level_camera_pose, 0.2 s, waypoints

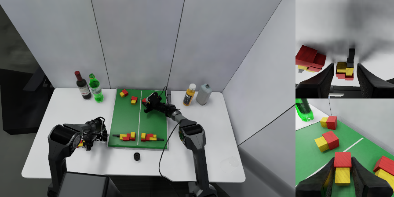R 14 967 642, -64 49 59, 68 0 73, 27. L -338 1008 380, -53 84 -9, 15 -1 -99, 45. Camera 1027, 2 82 57, 100 -3 0
R503742410436549559568500573027 L416752345447584491515499401045

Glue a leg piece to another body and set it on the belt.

R503742410436549559568500573000 L416752345447585491515500401045
